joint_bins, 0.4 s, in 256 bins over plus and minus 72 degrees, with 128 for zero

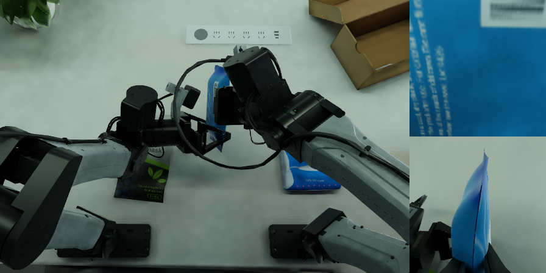R joints 37 72 51 -31 1 33, 270 -30 154, 50 35 -79, 15 -94 -32, 13. L joints -23 90 20 38 52 -28, 232 -13 84, 17 -93 -33, -52 -37 77, 92. Camera 2 2 717, 32 1 -95, 0 -100 -1

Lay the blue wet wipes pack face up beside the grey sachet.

128 128 128 128 128 128 0 128 128 128 128 128 128 137
